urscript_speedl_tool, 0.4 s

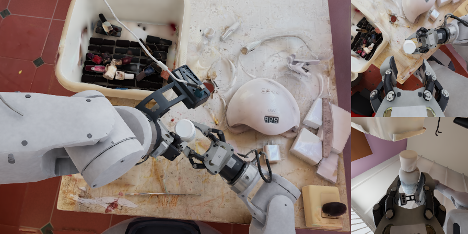R 22 679 194, -79 -12 60, -61 16 -77, 46. L -7 584 168, 37 88 29, 62 0 -79, 67. Camera 853, 0 95 32, 100 0 0

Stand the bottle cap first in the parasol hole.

speedl(in_tool([0.003, 0.004, 0.001, -0.02, 0.02, 0.00]), a=5) # right
rq_move(252) # right
speedl(in_tool([0.000, 0.000, 0.000, 0.00, 0.00, 0.00]), a=5) # left
rq_move(118) # left
